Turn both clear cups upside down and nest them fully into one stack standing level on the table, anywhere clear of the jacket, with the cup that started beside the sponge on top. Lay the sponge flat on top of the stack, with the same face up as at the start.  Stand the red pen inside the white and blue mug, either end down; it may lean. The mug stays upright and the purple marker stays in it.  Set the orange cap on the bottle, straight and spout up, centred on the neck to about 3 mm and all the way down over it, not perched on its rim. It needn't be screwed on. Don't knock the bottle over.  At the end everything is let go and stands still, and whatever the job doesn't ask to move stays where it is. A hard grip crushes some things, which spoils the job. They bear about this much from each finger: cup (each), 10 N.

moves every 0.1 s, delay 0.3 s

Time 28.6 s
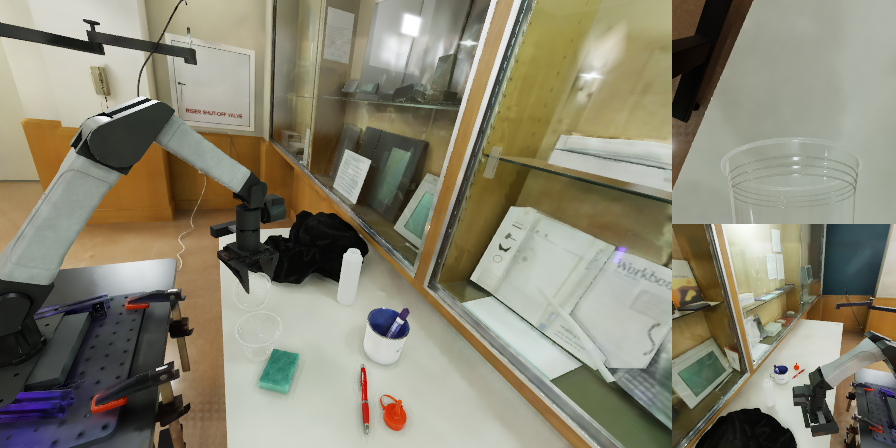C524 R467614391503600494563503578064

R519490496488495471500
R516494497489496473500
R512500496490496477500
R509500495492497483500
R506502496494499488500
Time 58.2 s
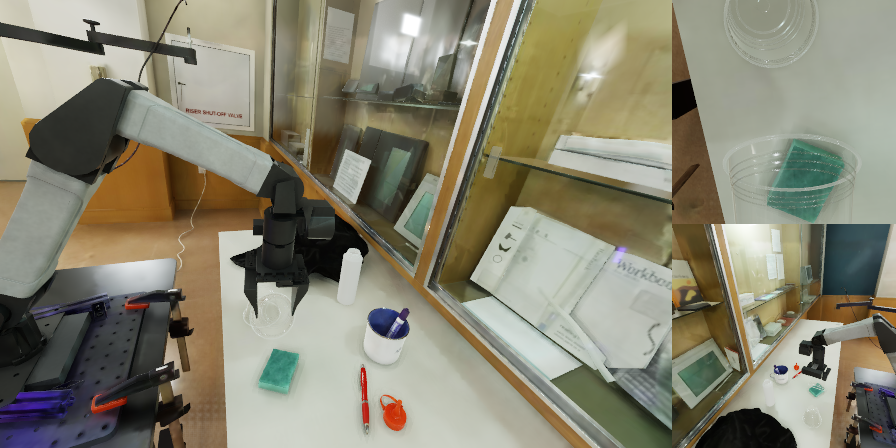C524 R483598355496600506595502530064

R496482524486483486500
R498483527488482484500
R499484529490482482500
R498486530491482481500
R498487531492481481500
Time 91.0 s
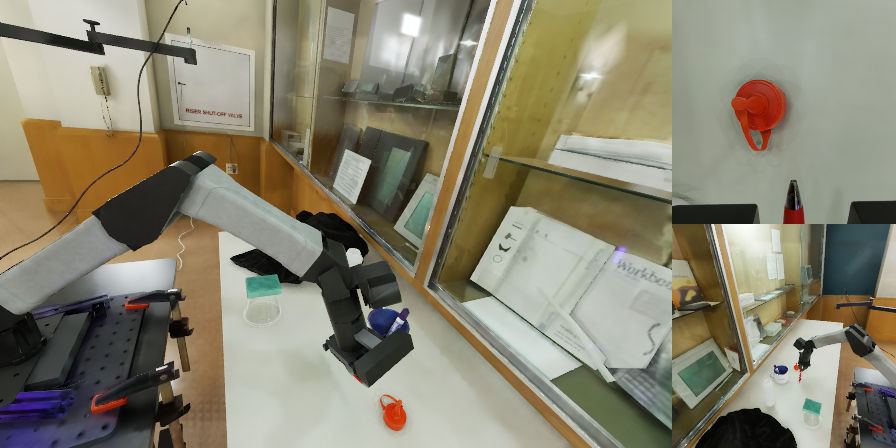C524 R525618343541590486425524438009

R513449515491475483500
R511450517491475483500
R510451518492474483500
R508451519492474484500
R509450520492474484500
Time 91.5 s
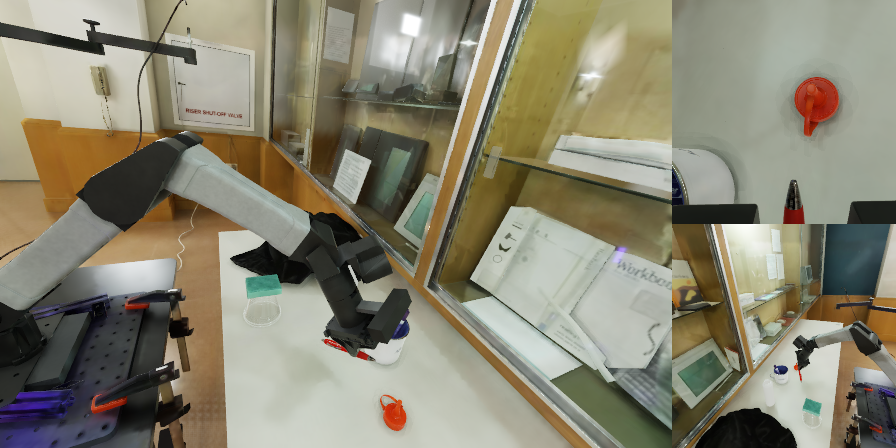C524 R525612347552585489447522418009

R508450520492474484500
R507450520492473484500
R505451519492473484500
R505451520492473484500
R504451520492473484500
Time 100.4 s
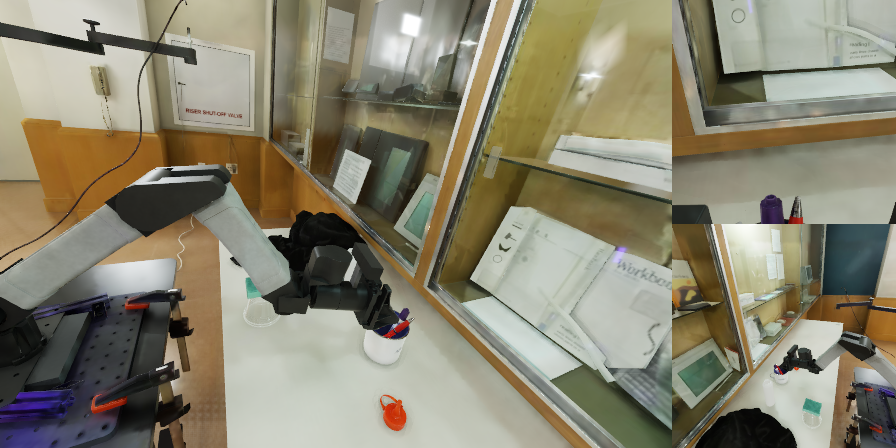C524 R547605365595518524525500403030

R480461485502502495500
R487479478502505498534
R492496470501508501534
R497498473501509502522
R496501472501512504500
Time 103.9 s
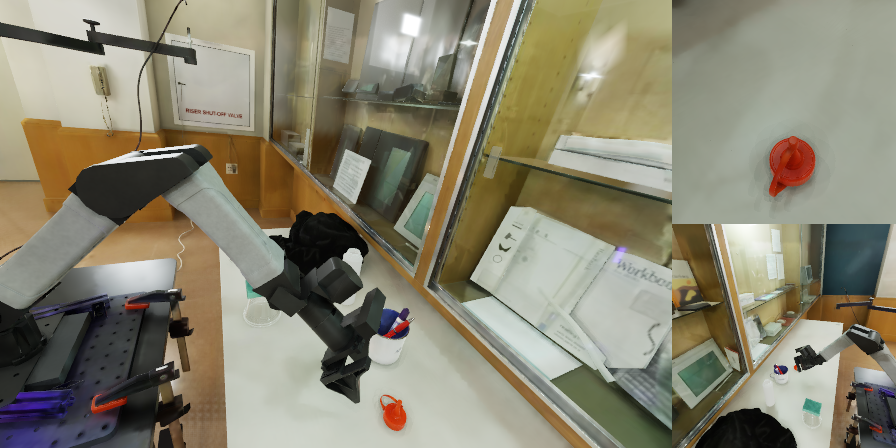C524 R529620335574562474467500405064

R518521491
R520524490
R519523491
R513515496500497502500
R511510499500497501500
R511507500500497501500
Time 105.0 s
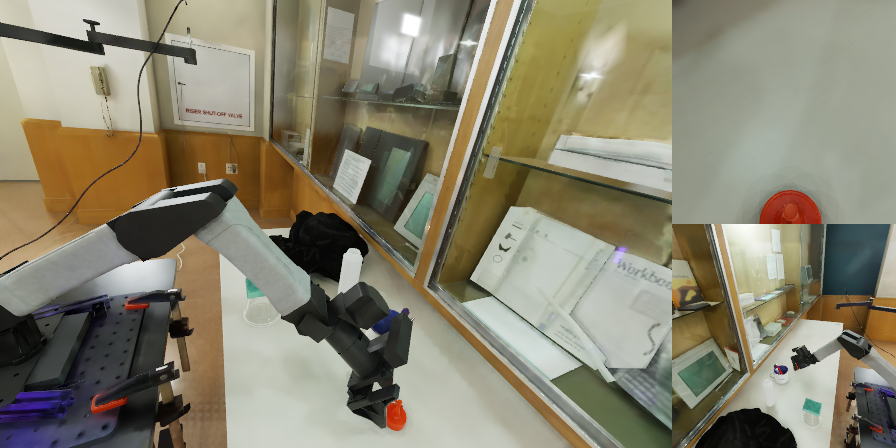C524 R542628330575561472465501406064

R506508500500497502500
R504507501500497501500
R504506501500497501500
R503505501500497501500
R503505502500497501500
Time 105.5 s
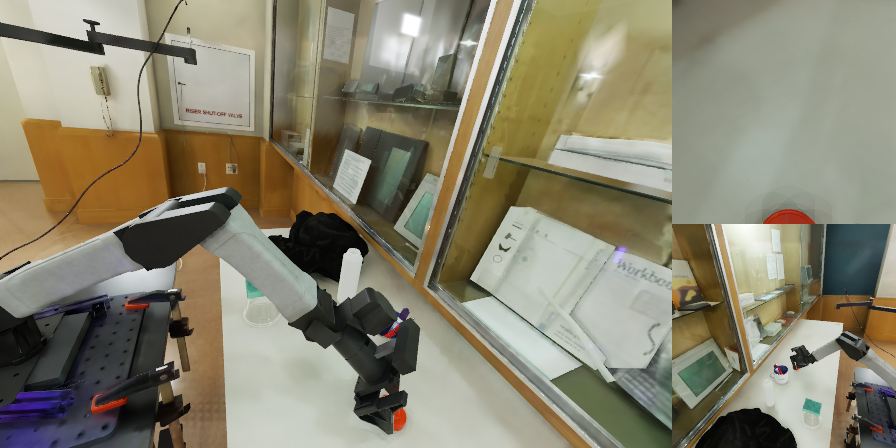C524 R545630328574561472464501407064

R501505502500497501500
R499505502500497501500
R499506502500497501500
R499506502500497501500
R499506502500497501500
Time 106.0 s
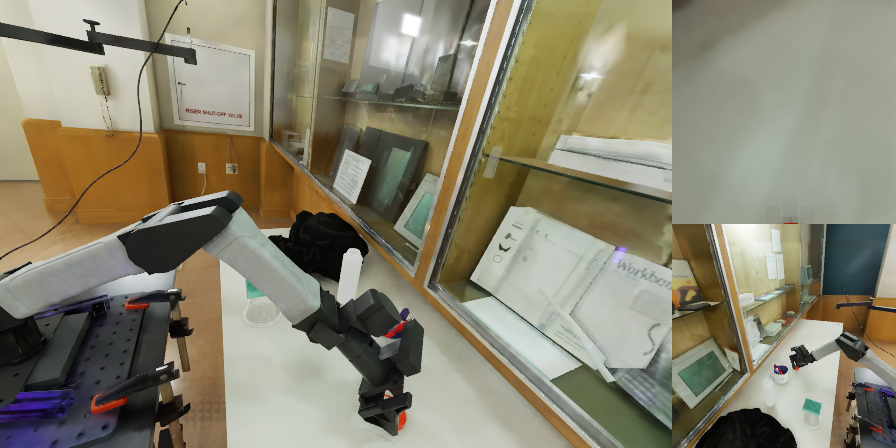C524 R547629328575560472464501407064

R499505502
R499504502
R499502501
hold
hold
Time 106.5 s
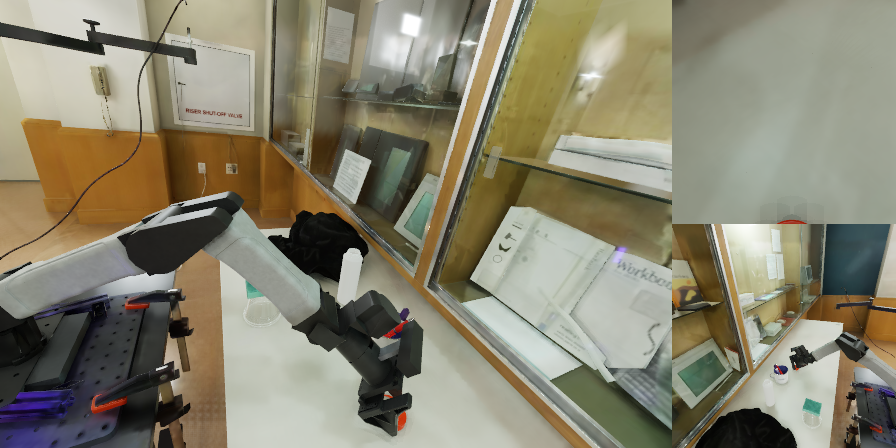C524 R546631328575561474466501406064

hold
R500501500500500500470
R499501500500500500470
R499501500500500500483
R499501500500500500495
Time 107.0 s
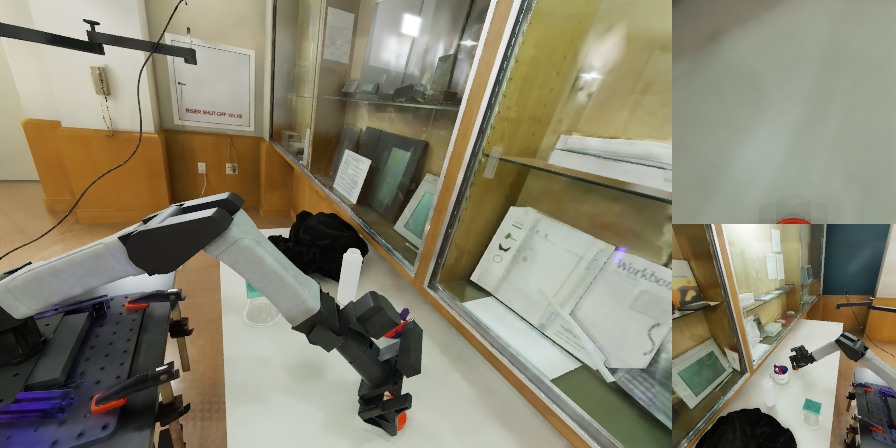C524 R546631328575561474467501406051

R499501500500500500495
R499501500500500501495
R499501500500500501505
hold
hold
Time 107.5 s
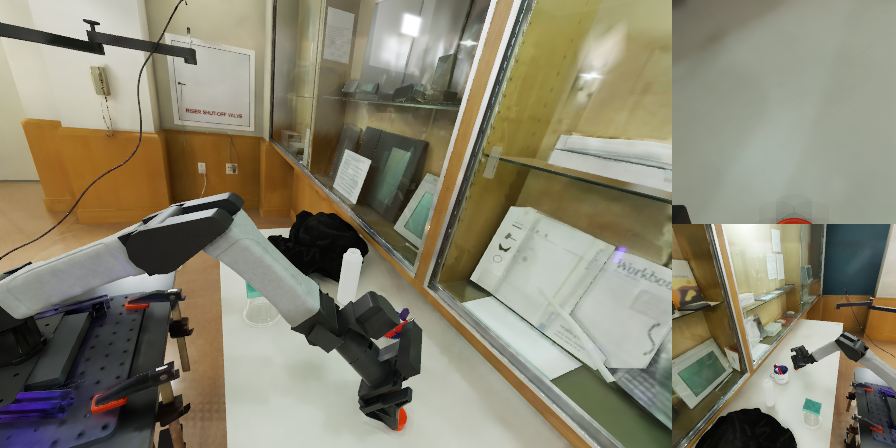C524 R546631328575561474467501406039

hold
R499497500
R499493500
R498483504500499501500
R497473508500497501500
R494463515500494500500
R491454522500492499500
R491445528500490497500
R495438535500488495500
R495436539501487494500
R494439539501487495500
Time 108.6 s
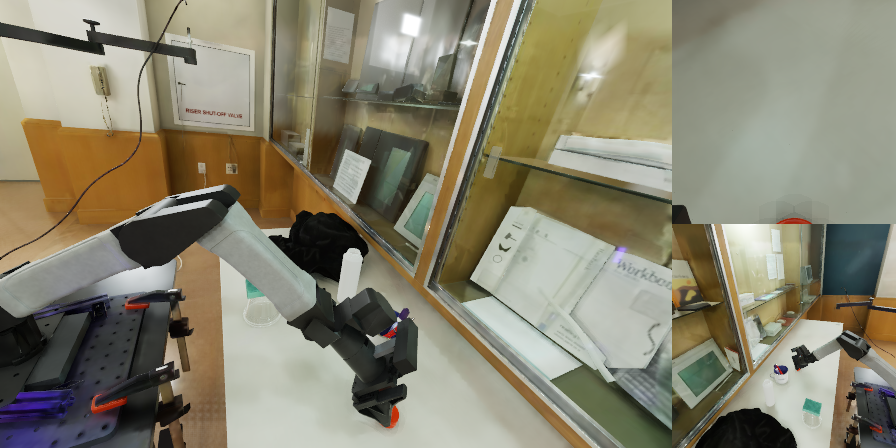C524 R542629330573565477470499405039

R490444536500487496500
R488448535500488497500
R485451535500488498500
R485451536500487497500
R484451536500487497500
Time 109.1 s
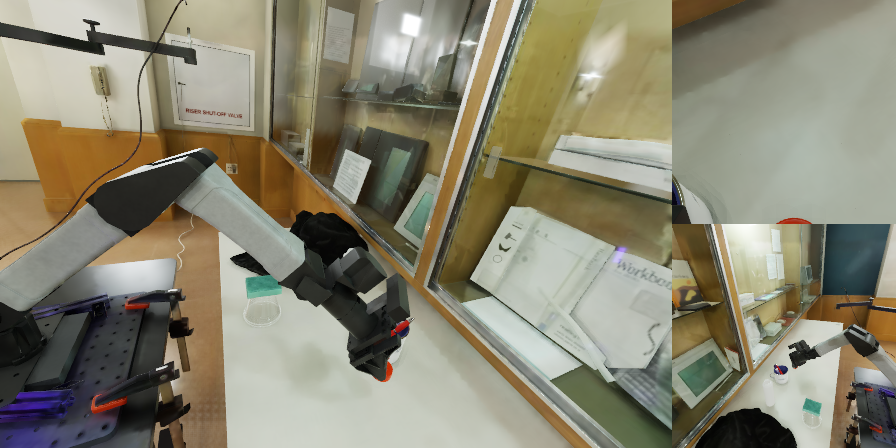C524 R538613343577563489486500401039

R484450536501487497500
R484451537501487497500
R483453538501486497500
R481456538500486497500
R479458539500485497500
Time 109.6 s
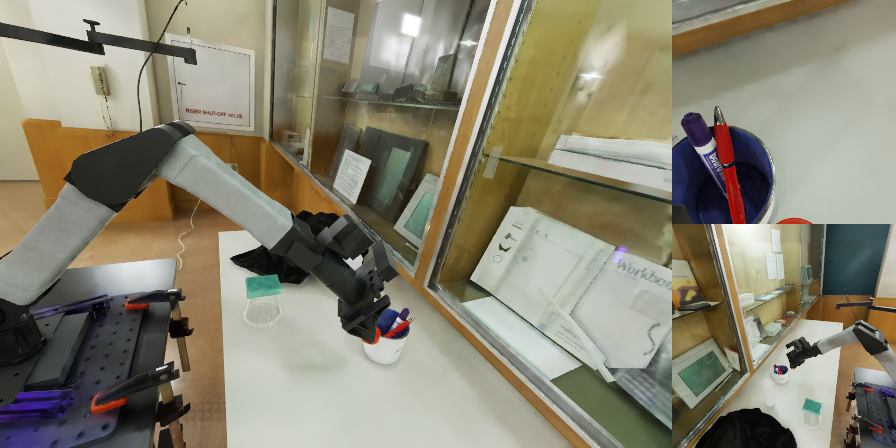C524 R533604354577564499499500400039

R479460540501485497500
R479460540501485497500
R479462540501485496500
R478463540501485496500
R477465541501485496500
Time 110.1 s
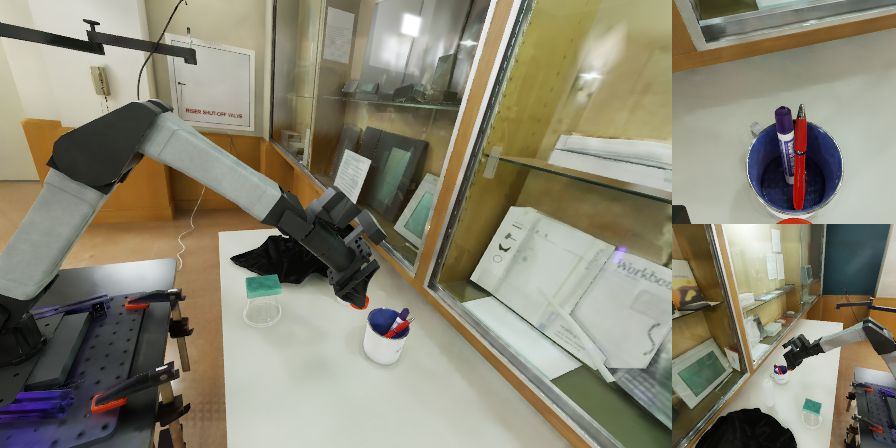C524 R526594369576564513517500402039

R477466542501484497500
R477468540501485497500
R479470536501486497500
R484469530502489496500
R487468525502490495500
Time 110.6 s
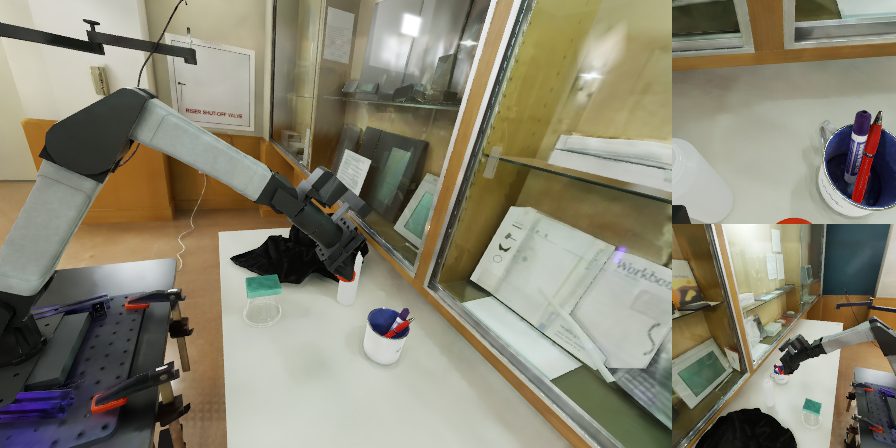C524 R519590382572564526533500406039

R490467522503492494500
R492466520503493494500
R493466518503494494500
R494467517503495494500
R495467515503495494500
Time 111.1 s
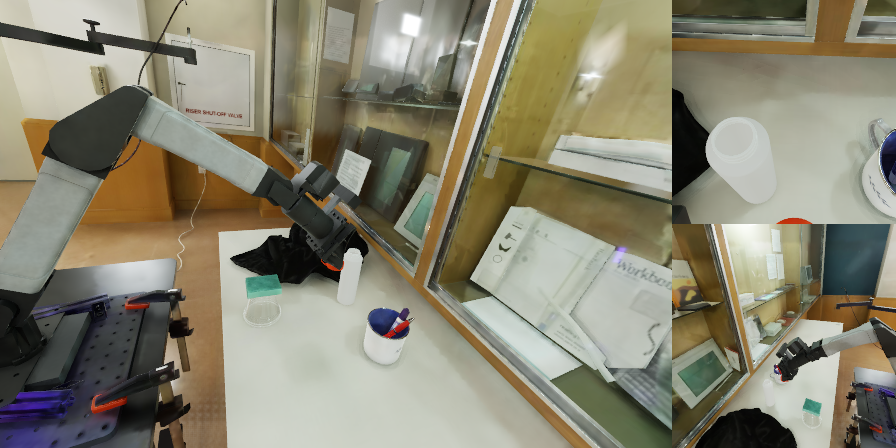C524 R513589392567565535546500411039

R496466514503496494500
R496465514503496494500
R497465515503497494500
R498464513504497494500
R500464511504498493500
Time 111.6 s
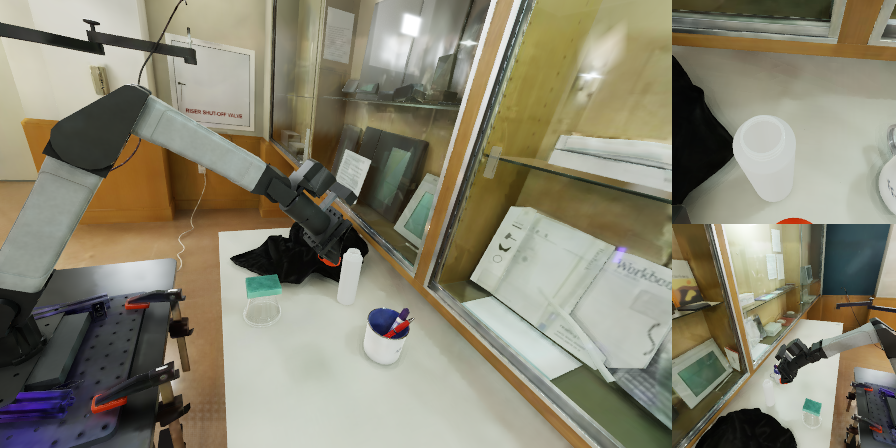C524 R511589395566566537549500413039

R502464509504498493500
R502464508504499493500
R502464508504499493500
R502464508504499493500
R503467507504499493500
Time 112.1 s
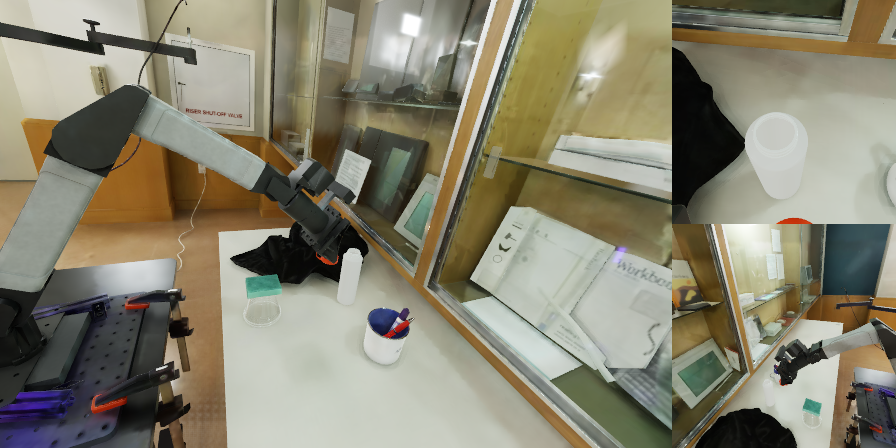C524 R510589397565566538550501414039

R503475506503499495500
R502489503
R501503501
R499510499
R499511499
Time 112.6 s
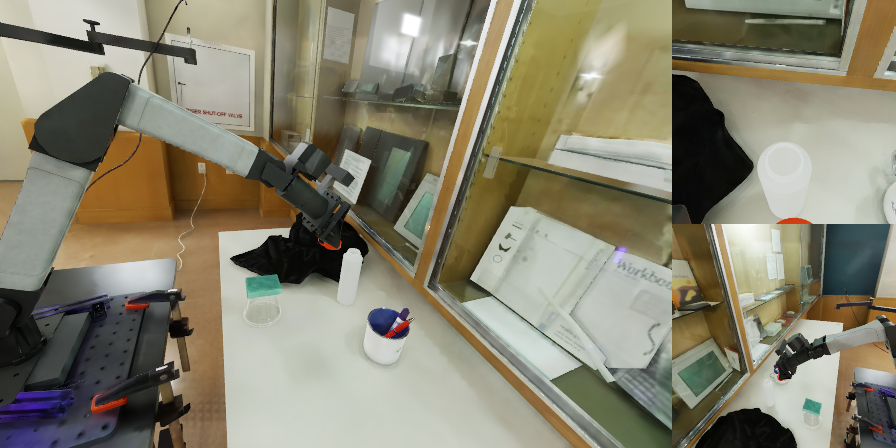C524 R511579399569560541551500414039

R499511499
R499510499
R499510499
R499510499
R499510499
R499510499
R499509499
R499507499
R499504499
R499502499
hold
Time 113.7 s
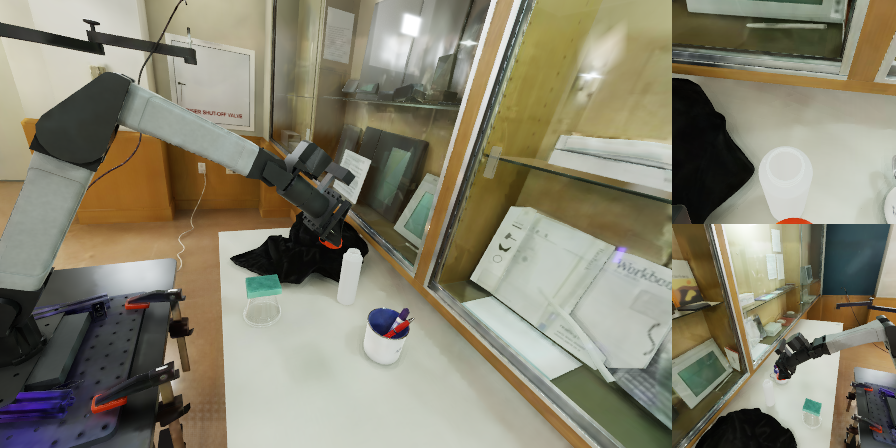C524 R511579399568560541552500414039

hold
hold
R508494506503500495500
R516491511505500491500
R526490518508501486500
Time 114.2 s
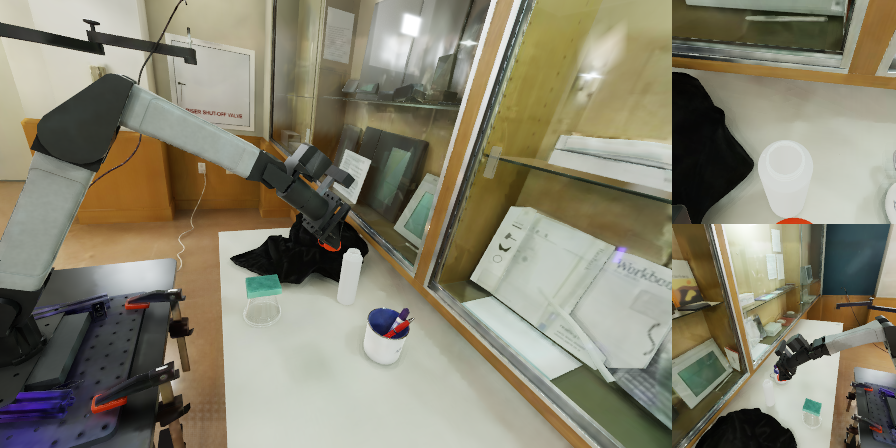C524 R511581399568561541552500414039

R532492522510501484500
R526493519508501486500
R523496518507501488500
R520495517507501489500
R519494516507501489500
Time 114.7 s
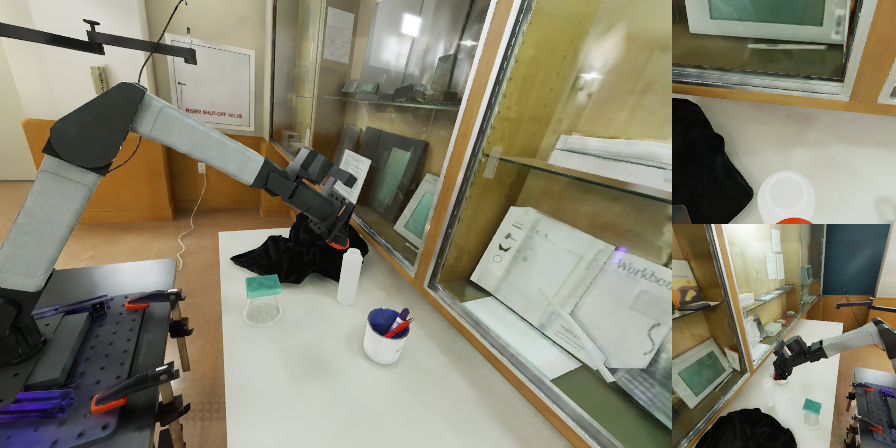C524 R517581403573552544552500414039

R516497513505501492500
R513497510504501494500
R510497508503501496500
R509494507502501496500
R510492507502501496500
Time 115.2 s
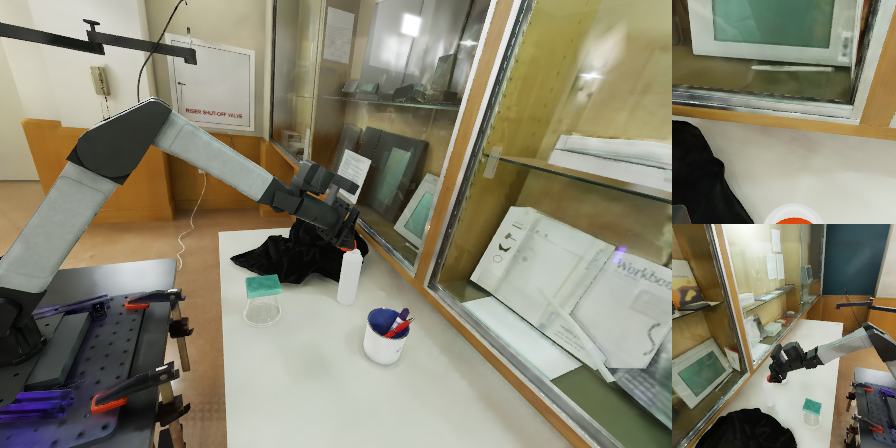C524 R522585407576544547553500415039

R511491508503501496500
R512490508503502496500
R511488507503502496500
R510487507503501496500
R509487506503501496500
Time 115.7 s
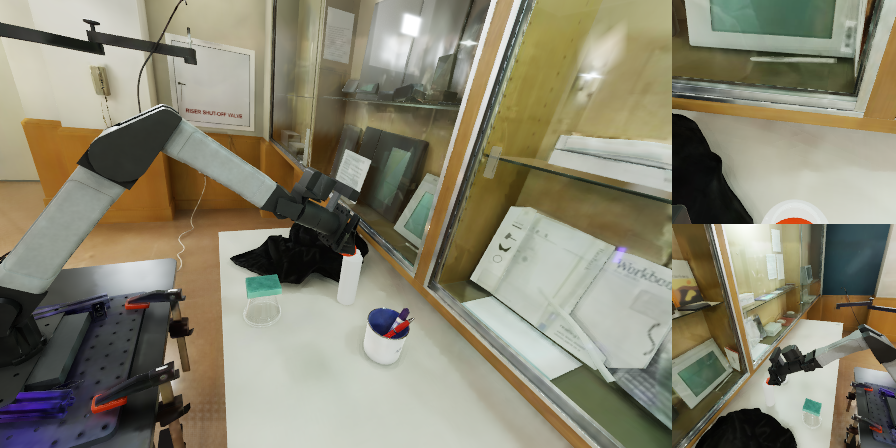C524 R522589408576545547553500415039

R508487506503501496500
R507487505502501496500
R507487505502501496500
R507487505503501496500
R507488505502501496500
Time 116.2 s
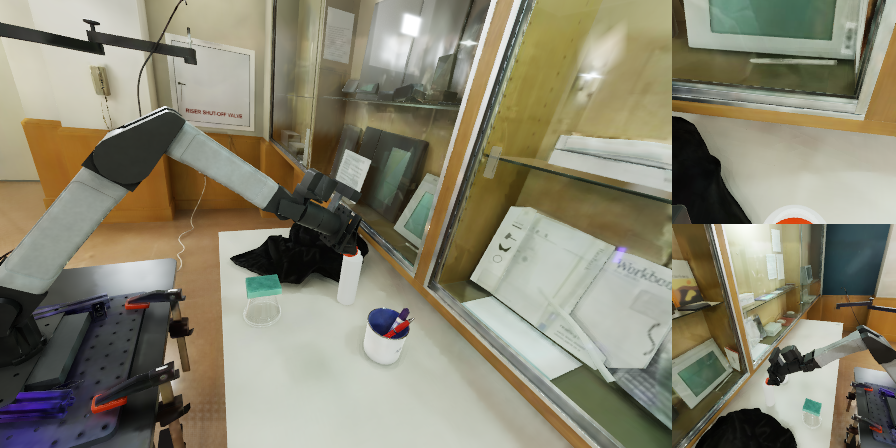C524 R523589408576545547553500415039

R505491503502501497500
R503495501
hold
hold
R499502499
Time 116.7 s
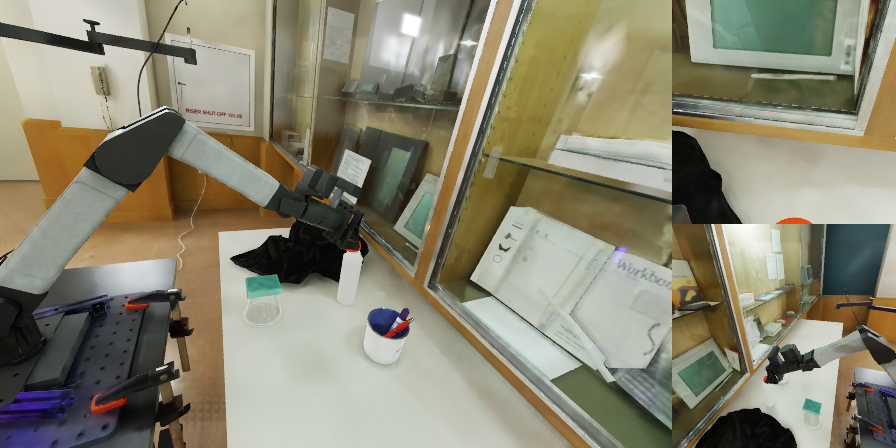C524 R525586410578541548553500415039

R499502499
R499502499
R499502499
R499502499
R499502499
hold
R499502499
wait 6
R500504500
R500505500499500501500
R500507500
R500509500
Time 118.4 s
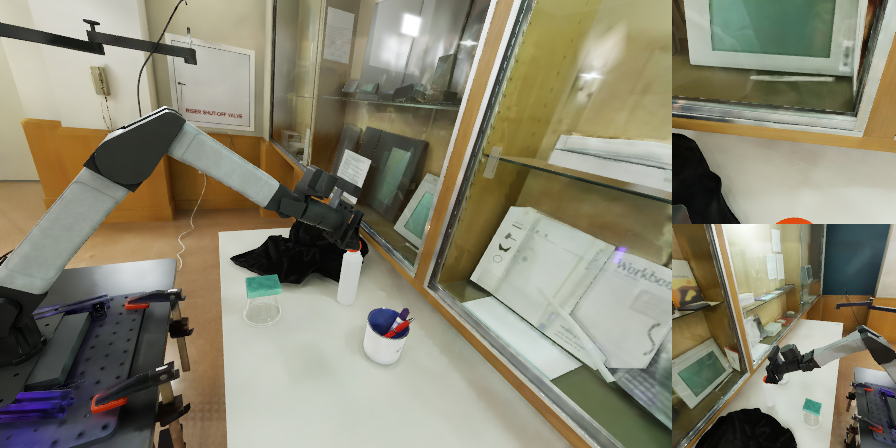C524 R525586410578541547552500415039

R500511500499500502500
R500512500
R500512500499500502500
R500512500499500502500
R499511500
R499511500499500502500
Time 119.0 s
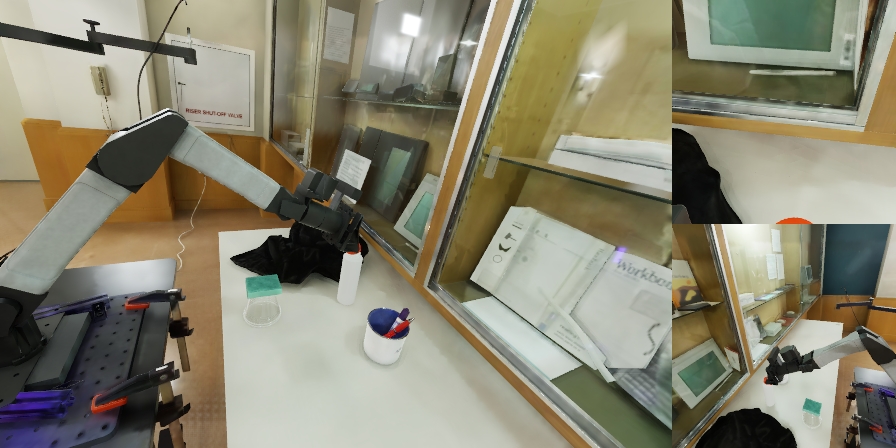C524 R525588410577543547552500415039

R499511499
R499510499
R499510499498500503500
R499510499498500503500
R499508499
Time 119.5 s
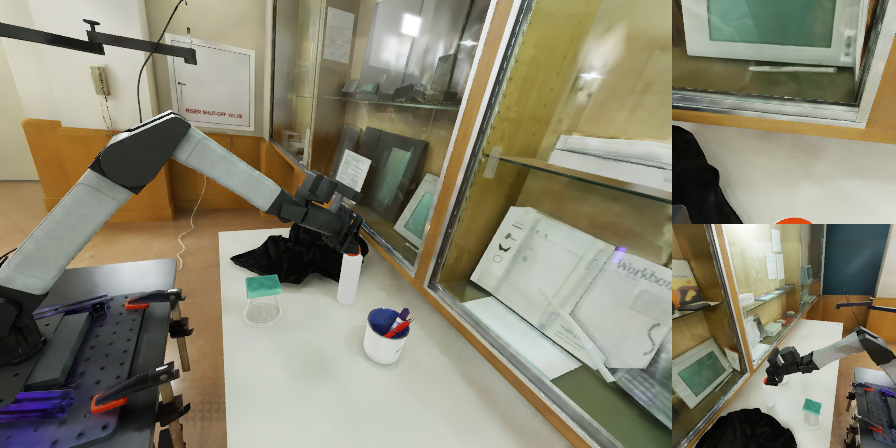C524 R525589410577542547552500415039

R499506499
R499503499
R499504499
R499503499
R499503500
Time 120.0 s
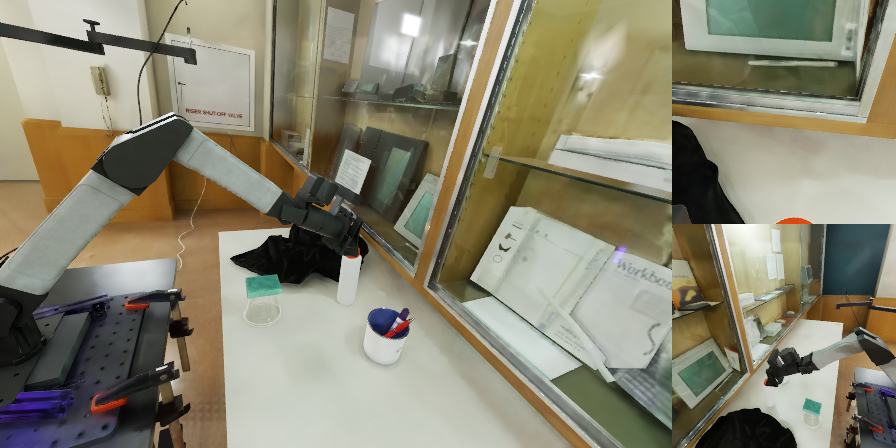C524 R525591410577543547552500415039

R499503500
R500503500
R499503500
R499503500
R499503499
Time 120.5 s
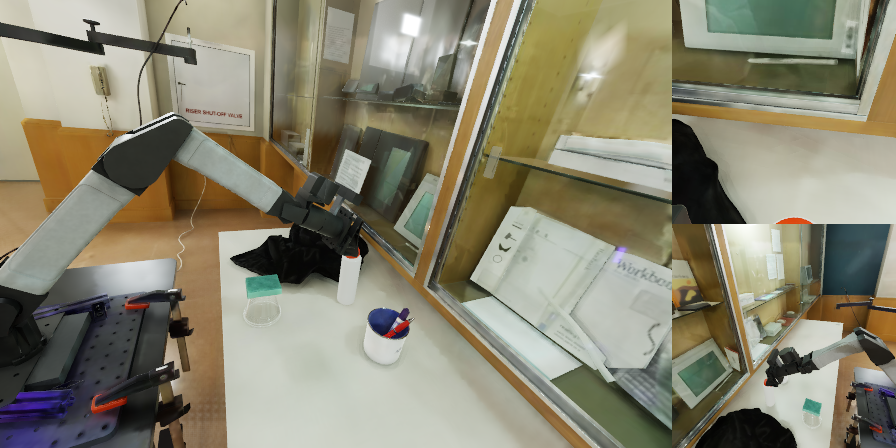C524 R525591410577545547552500415039

R499503499
R499503500
R499503499
R499502499
R499503499
R499503500
R499502500
R499502500
R499502500
R499503499
R499502500500500500525
R499502500500500500525
R499502500500500500517
R501495501
R503488502502500497500
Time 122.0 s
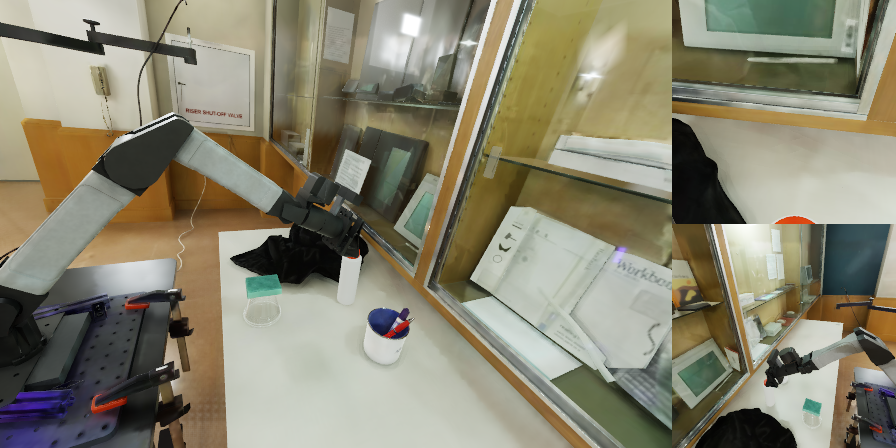C524 R525593409576546546552500414066

R504485503503500496500
R504486503502500496500
R502482501502500496500
R500478500502500497500
R492475495501500499500
R484472490500500500500
R474470484497500505500
R472469483496500507500
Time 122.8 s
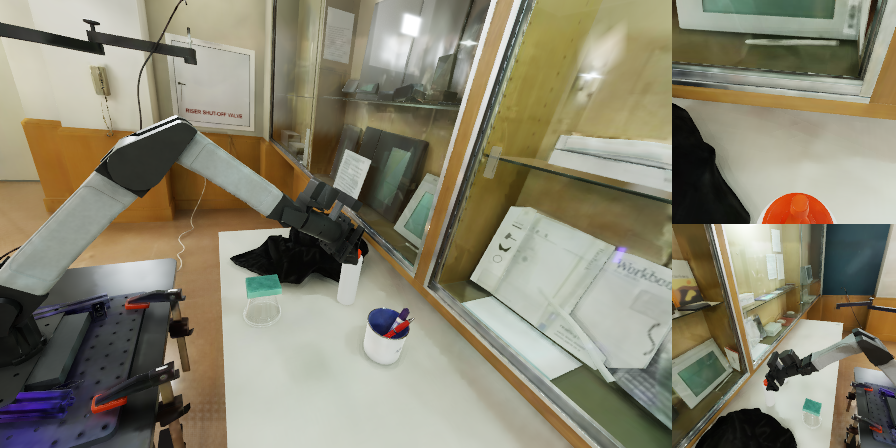C524 R524595409575548545552500414064

R476473485496500507500
R474477484494500509500
R470481482493500512500
R476480485494500509500
R486472491498500504500
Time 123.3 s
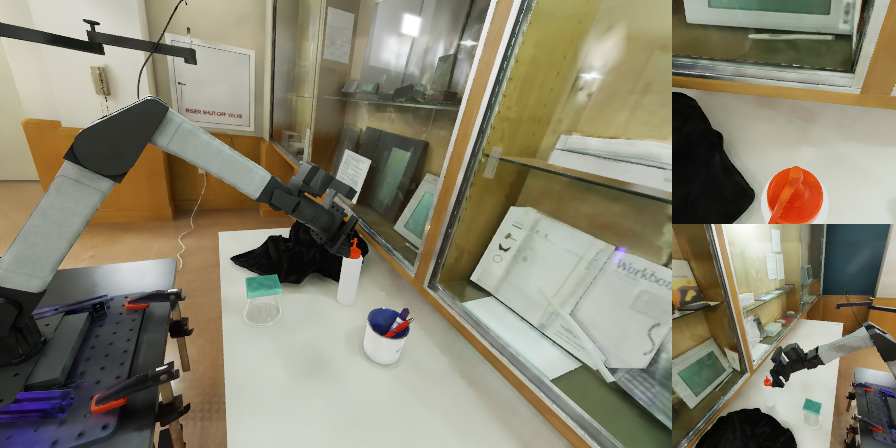C524 R517587405572553544552500414064

R495470497
R500471500501500497500
R501474500502500497500
R501476500502500497500
R501476500502500497500
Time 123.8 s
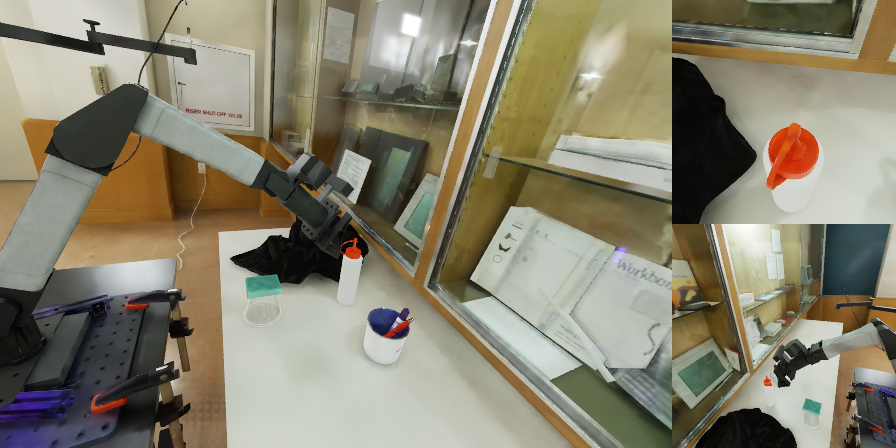C524 R510586401566563540552500414064

R501475501502500497500
R502477501502500497500
R502482501502500497500
R501491501
R499502500
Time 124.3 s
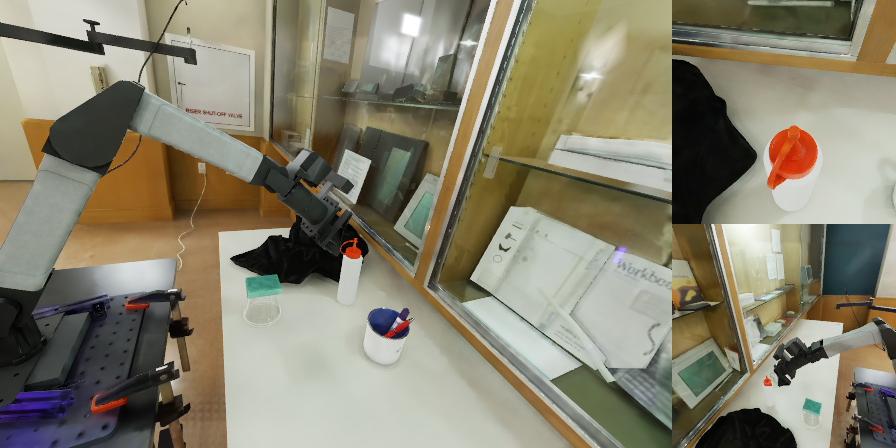C524 R510584400566563540552500414064

R499508500
R499508500
R499508499
R499508500
R499508500
R499507499
R499507500
R499507500
R499507500
R500507499
R499507500
R499507499
R499506499
R499505500
R500503500
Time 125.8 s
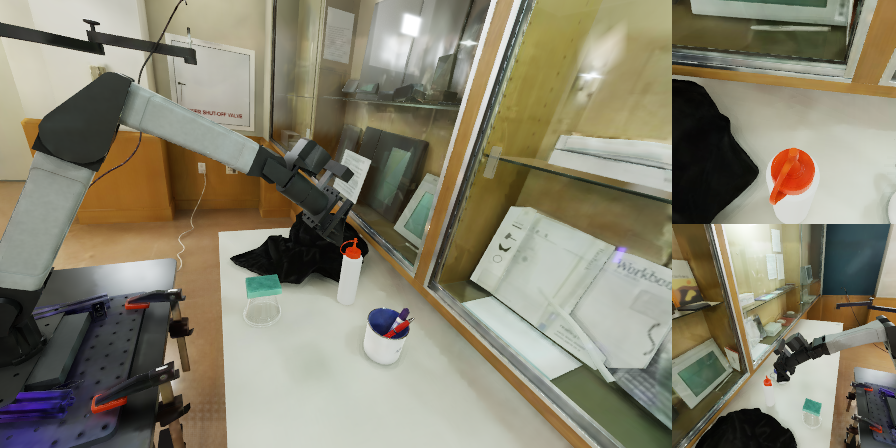C524 R511578401568560541552500414064

hold
hold
hold
hold
hold
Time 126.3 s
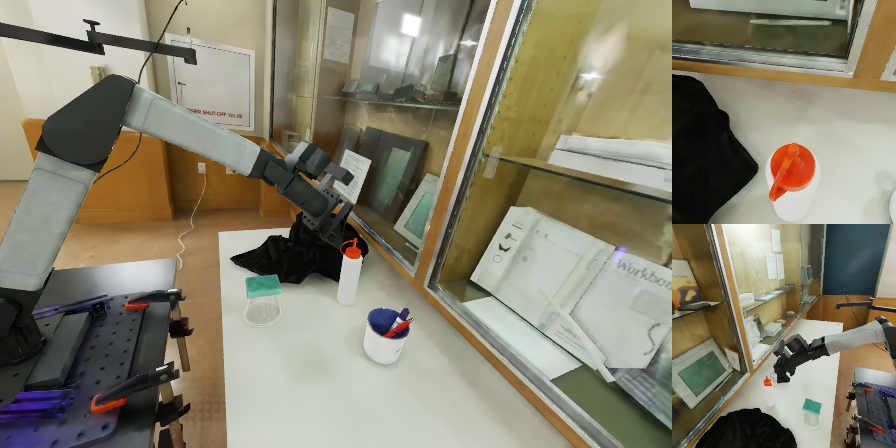C524 R510580401568561541552500414064

hold
hold
hold
hold
hold
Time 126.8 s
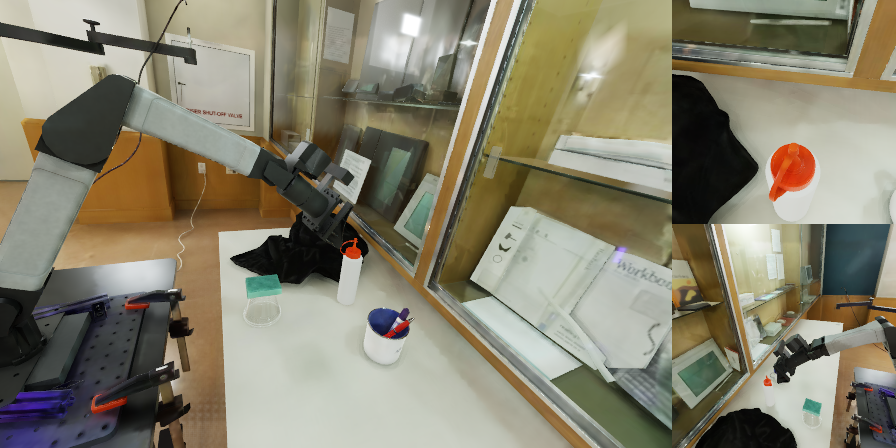C524 R510580401568561541552500414064

hold
hold
hold
hold
hold
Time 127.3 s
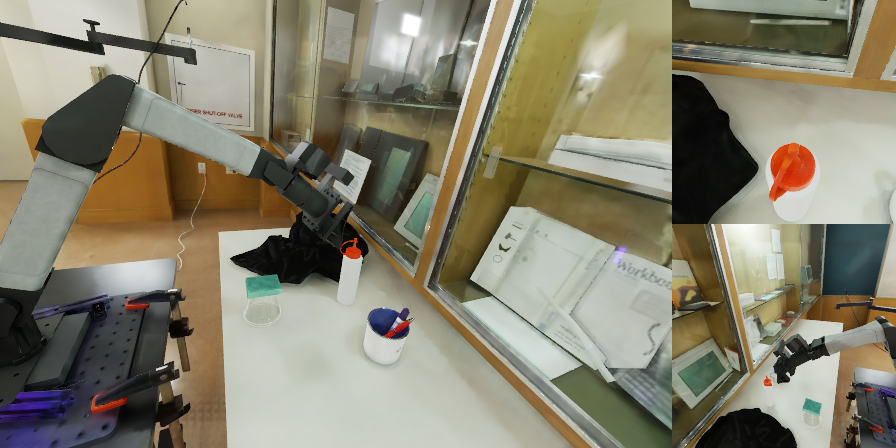C524 R510580401568561541552500414064

done
